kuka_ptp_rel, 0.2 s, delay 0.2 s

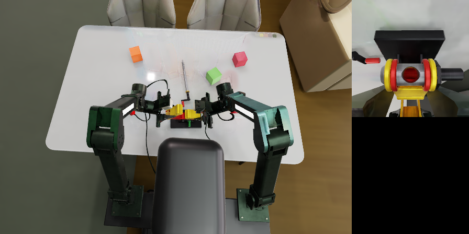R joints 16 126 76 -27 -43 -72, 377 -32 77, -3 72 -69, -100 -4 0, 45. L joints -3 122 69 -27 60 80, 372 78 116, 3 -88 -47, 100 2 1, 45. Camera 46 49 949, 34 2 -94, 3 -100 -1

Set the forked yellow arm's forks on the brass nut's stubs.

R: GRIP(0.0)
L: PTP_REL {A1 -0.04, A2 -0.03, A3 0.01, A4 0.02, A5 0.00, A6 -0.07}
L: GRIP(0.0)
